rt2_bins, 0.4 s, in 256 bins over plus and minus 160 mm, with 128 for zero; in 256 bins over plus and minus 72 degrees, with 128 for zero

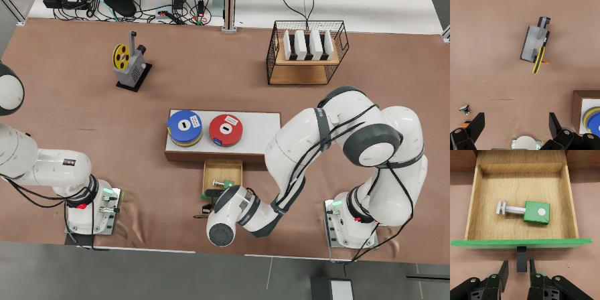R -21 2 31, 42 1 -91, 2 -100 0, 33. L 504 506 488, -5 6 -100, 0 -100 -6, 89. Camera -248 -16 1116, 40 1 -92, 5 -100 1

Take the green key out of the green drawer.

0 127 128 138 128 128 128 163 128 128 128 128 128 128 0
